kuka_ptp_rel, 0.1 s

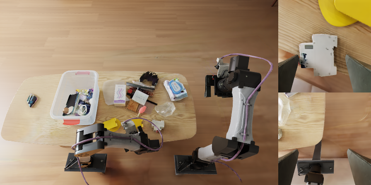R joints -12 86 110 -87 -5 -11, 278 -361 302, 45 -1 -89, -1 -100 0, 87. L joints -81 106 64 -63 -37 -115, 117 52 30, 57 29 -77, 47 -88 2, 85. Camera -129 11 961, 53 1 -85, 2 -100 0

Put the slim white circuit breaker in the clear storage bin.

L: PTP_REL {A1 -0.01, A2 -0.14, A3 -0.19, A4 0.33, A5 -0.02, A6 -0.02}
L: GRIP(84.3)
